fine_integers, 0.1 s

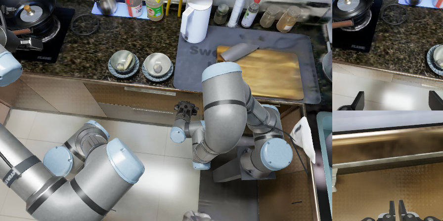R 359 -132 -93, 77 -27 -57, -32 -95 1, 9. L 372 489 415, 47 2 -88, 2 -100 -1, 88. Camera -141 21 1050, 37 -2 -93, -4 -100 1
35876,-13187,-9315,26203,-4312,13598,907,37178,48948,41471,-30322,-310,-7637,8751

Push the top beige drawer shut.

30800,-12455,-6387,26204,-4312,13598,5104,37178,48949,41472,-30323,-311,-7637,8760
